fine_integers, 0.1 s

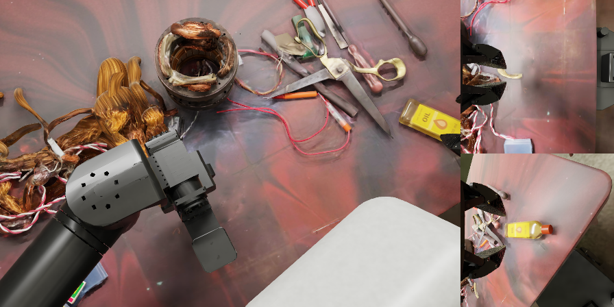R 254 -370 72, 39 32 -86, -62 79 1, 61. L 325 58 62, 0 1 -100, -1 100 1, 25. Camera 159 63 1154, 18 -9 -98, -43 -90 0
25373,-36998,7227,-8611,24899,2403,6062,32490,5763,6229,135,-31400,-83,2496

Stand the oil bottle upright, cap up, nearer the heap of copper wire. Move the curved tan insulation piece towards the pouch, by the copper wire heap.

25236,-37154,6605,-8597,24918,2402,6196,32249,5764,5782,162,-31391,-68,2436
